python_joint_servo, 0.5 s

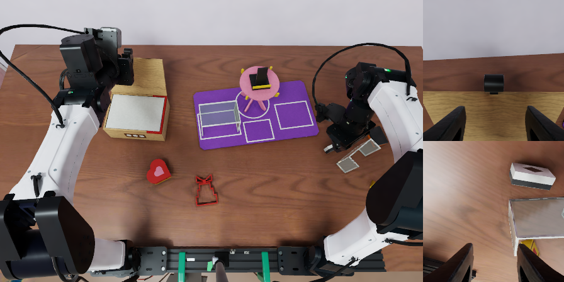R joints -9 109 88 -78 10 -42, 305 -335 131, -20 -16 -97, 54 -84 3, 34. L joints 3 95 74 -10 8 5, 500 267 251, 85 -7 -52, -8 -100 -1, 45. Camera 67 36 793, 35 -1 -94, 0 -100 1
right.servo_j([-0.163, 1.910, 1.529, -1.365, 0.182, -0.729])
right.gripper.move(0.034)
left.servo_j([0.059, 1.662, 1.283, -0.168, 0.135, 0.079])
left.gripper.move(0.045)

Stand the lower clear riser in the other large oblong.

right.servo_j([-0.203, 2.056, 1.665, -1.531, 0.364, -0.783])
right.gripper.move(0.033)
left.gripper.move(0.046)
